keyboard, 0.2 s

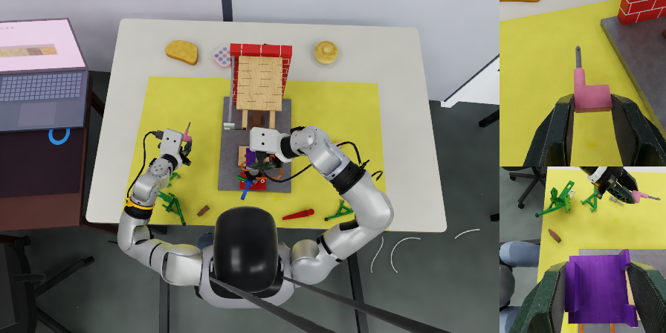R 14 750 256, -73 69 3, 2 -2 100, 42. L -180 914 362, 28 54 80, 94 0 -33, 26. Camera 1024, 1 96 30, 100 -1 0

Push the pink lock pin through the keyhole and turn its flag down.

R> x42 L> d12 r12 s12 e9 x26
